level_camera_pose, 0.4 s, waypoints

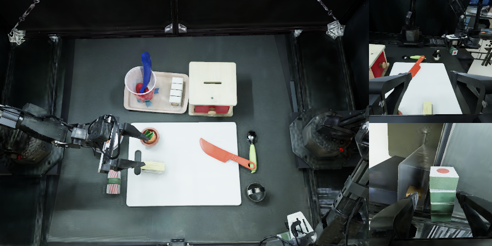R 333 1019 -42, -1 100 -3, -27 3 96, 64. L -111 847 192, 96 26 -13, -10 -12 -99, 64. Camera 1049, 0 95 30, 100 0 0
R583755240499600497473503596064 L472712298596526487490488401064

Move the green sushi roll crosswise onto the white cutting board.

R584756241500600499474501597029
